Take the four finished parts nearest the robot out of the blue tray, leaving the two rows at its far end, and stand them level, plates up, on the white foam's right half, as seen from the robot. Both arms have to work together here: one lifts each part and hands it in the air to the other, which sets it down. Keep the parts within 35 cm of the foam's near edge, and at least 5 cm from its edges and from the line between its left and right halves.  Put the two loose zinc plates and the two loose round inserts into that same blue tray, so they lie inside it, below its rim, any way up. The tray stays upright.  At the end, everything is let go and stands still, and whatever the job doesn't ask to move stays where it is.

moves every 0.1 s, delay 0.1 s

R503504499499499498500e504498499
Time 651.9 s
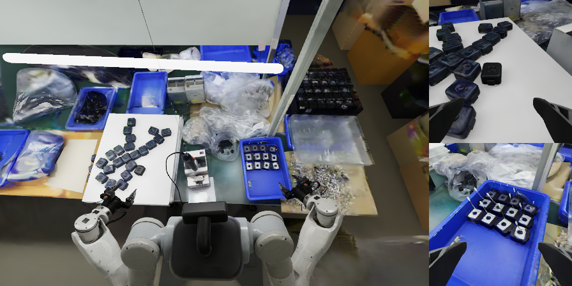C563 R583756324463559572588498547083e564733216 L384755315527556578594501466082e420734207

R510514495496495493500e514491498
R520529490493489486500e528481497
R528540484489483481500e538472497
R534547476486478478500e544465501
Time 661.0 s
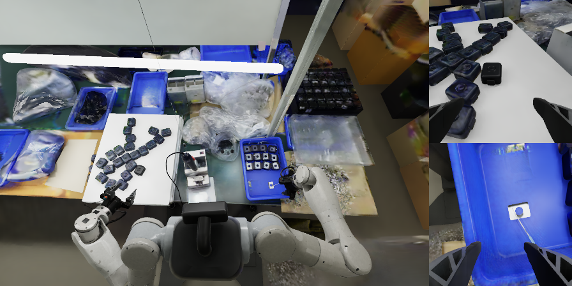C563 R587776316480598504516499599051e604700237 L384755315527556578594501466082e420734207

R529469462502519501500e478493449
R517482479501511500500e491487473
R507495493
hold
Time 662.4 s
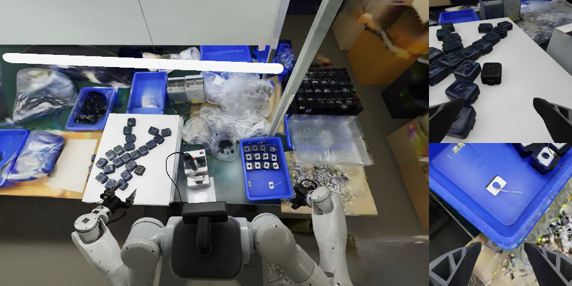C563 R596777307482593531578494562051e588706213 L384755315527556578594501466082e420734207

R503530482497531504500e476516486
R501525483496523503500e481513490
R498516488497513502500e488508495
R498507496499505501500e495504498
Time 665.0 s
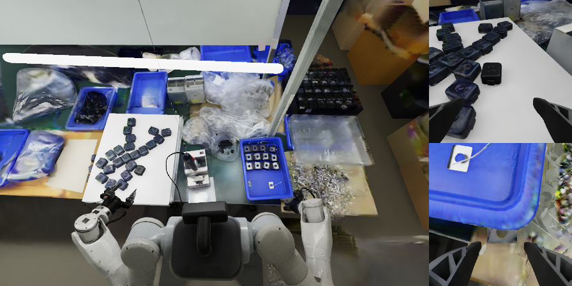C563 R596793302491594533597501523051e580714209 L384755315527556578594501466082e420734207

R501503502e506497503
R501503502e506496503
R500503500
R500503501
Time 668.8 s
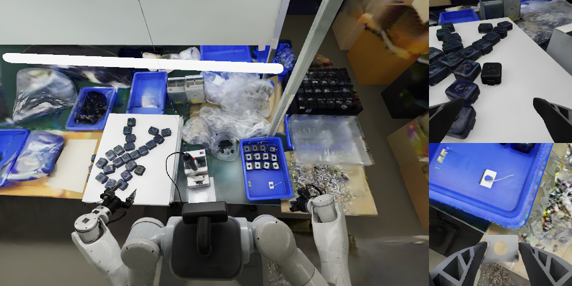C563 R595771301483594531590502544038e587698207 L384755315527556578594501466082e420734207

R494443507501491498490e505497504
R496466505500495499490e502505504
R500488507
R499498502
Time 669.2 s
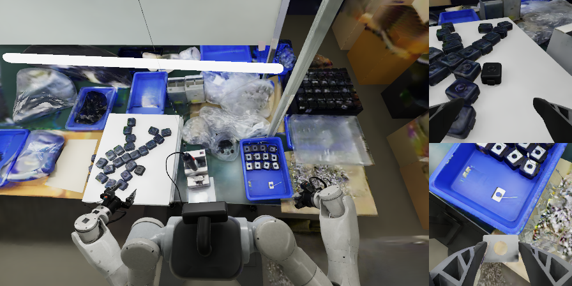C563 R593754303481594529584501554038e589694208 L384755315527556578594501466082e420734207

hold
hold
R498501503501499500490e501501502
R493506510501494501490e507501508
R484513519501488502490e515501519
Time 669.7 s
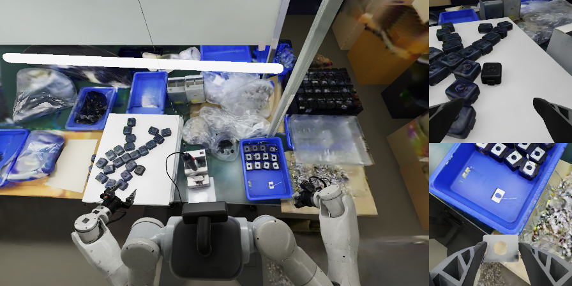C563 R592754304480594529583500556038e591694210 L384755315527556578594501466082e420734207

R477520527502484502490e521500528
R469525531502480503490e525499536
R462529531502478504490e526497544
R459533529501476503490e525494551
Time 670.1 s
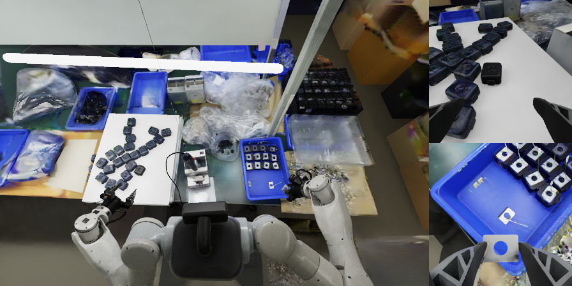C563 R582763316470592526566500575038e599694222 L384755315527556578594501466082e420734207

R458536523500475502490e523491557
R459536517500475501490e518487559
R465537510500477500490e513484560
R473536505499478500490e507481560
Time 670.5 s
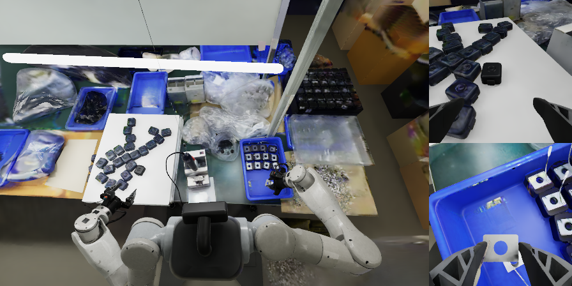C563 R564777326460591515535499594038e608689246 L384755315527556578594501466082e420734207

R484534499498480498490e501479558
R495530498499483496490e496477553
R501526494498486496490e493479546
R511519497499489495490e491479539
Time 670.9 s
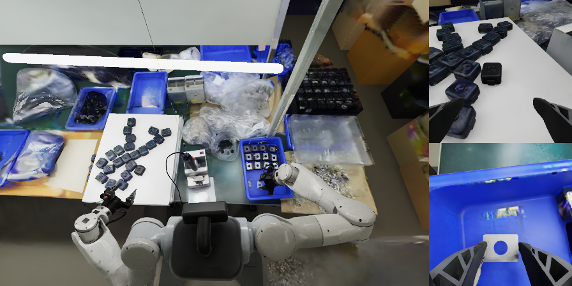C563 R558790326460592503507500600038e609681269 L384755315527556578594501466082e420734207

R513513500500491495490e490482531
R512509500500494496490e492487523
R508505500500497498490e495492513
R504502499e498497505
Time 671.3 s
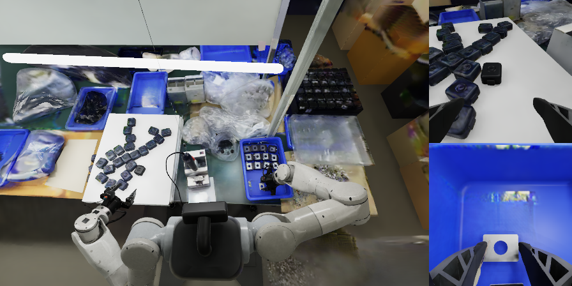C563 R562795326466594499496500600038e605674281 L384755315527556578594501466082e420734207

hold
hold
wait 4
R500504501
R500508500
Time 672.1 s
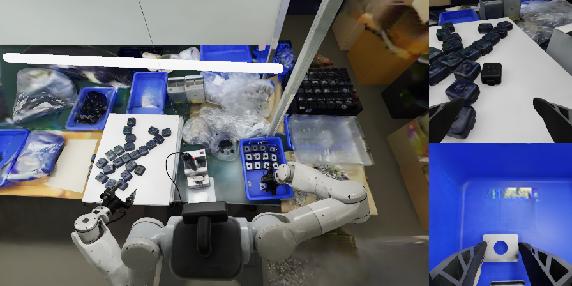C563 R563796326466594499495500600038e605674282 L384755315527556578594501466082e420734207

R500506499499499500514
R500502499499500500514
R501477500500500500510
R501455499
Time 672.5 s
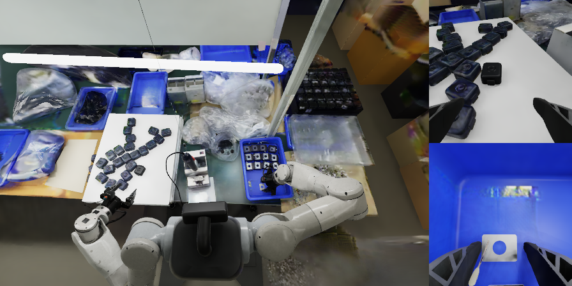C563 R563796326466594497495501600051e604674282 L384755315527556578594501466082e420734207

R491454509501508500500
R485463515501516500500
R485466514500518500500
R487467513500518499500
